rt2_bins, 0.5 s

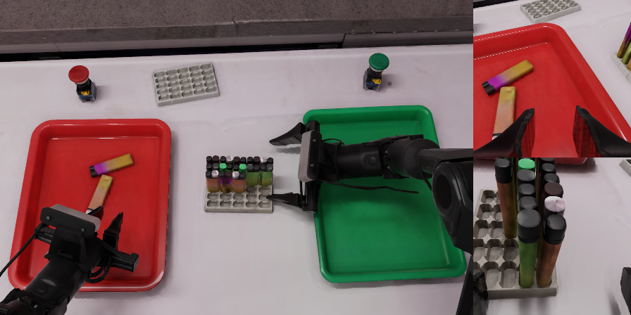R 373 -90 27, 19 83 -52, 98 -15 12, 100. L 278 187 90, 79 -30 -53, -37 -93 -2, 30. Camera -2 0 871, 43 -2 -90, -6 -100 0

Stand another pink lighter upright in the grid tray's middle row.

0 128 128 128 128 128 128 0 129 153 117 134 147 134 182
